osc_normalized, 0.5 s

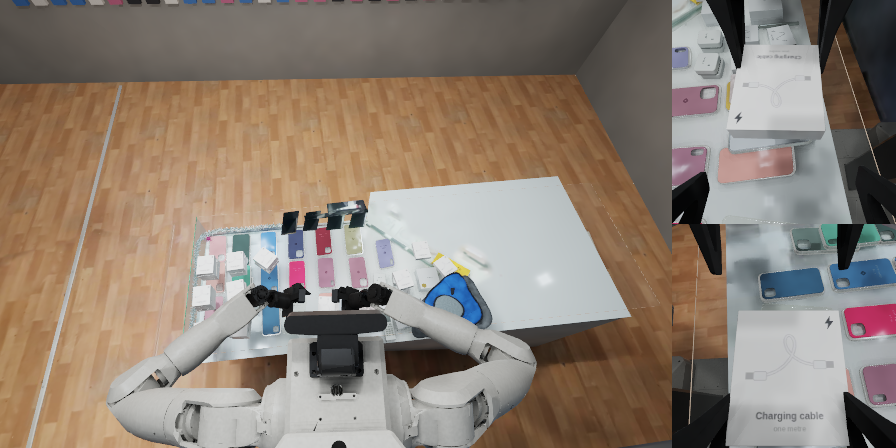R 366 -10 108, 4 72 -70, 100 -6 -1, 65. L 367 95 120, -2 -78 -63, -100 3 -1, 89. Camera 8 3 1411, 48 -2 -88, -3 -100 0

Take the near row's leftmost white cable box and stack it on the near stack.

[-0.002, 0.037, 0.011, 0.014, -0.008, 0.055, -0.33, 0.000, 0.000, 0.000, 0.000, 0.000, 0.000, -0.99]
